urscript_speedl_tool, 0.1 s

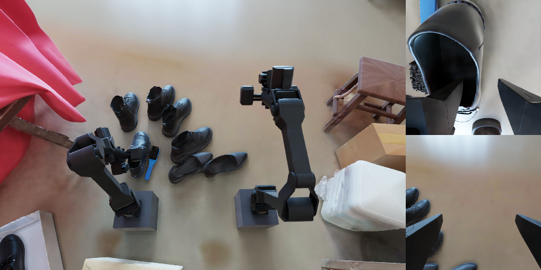R 222 646 514, -2 64 77, 100 0 2, 86. L -355 1002 392, 10 97 22, -99 12 -9, 40. Camera 1085, 1 89 46, 100 -1 0

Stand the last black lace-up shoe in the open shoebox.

speedl(in_tool([0.000, 0.000, 0.000, 0.00, 0.00, 0.00]), a=5) # right
rq_move(0) # right
speedl(in_tool([0.002, -0.001, 0.028, 0.00, 0.00, 0.00]), a=5) # left
rq_move(136) # left
